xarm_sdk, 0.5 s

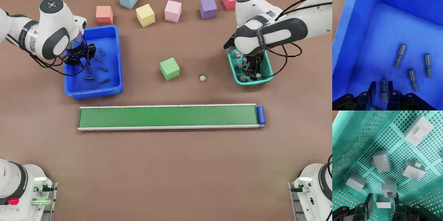R 439 -352 22, -33 -29 -90, 80 -59 -10, 36. L 486 355 35, 0 1 -100, 49 -87 0, 22. Camera -86 0 1038, 34 2 -94, 0 -100 -2
right.set_servo_cartesian([439.3, -351.7, 22.2, -173.5, 25.7, 56.2])
right.set_gripper_position(351)
left.set_servo_cartesian([486.3, 354.8, 34.8, -179.7, -0.2, 29.2])
left.set_gripper_position(216)

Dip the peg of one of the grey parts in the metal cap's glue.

right.set_servo_cartesian([439.5, -352.1, 24.6, -173.9, 25.9, 56.5])
right.set_gripper_position(349)
left.set_servo_cartesian([486.4, 355.0, 34.8, -179.8, -0.2, 29.2])
left.set_gripper_position(218)
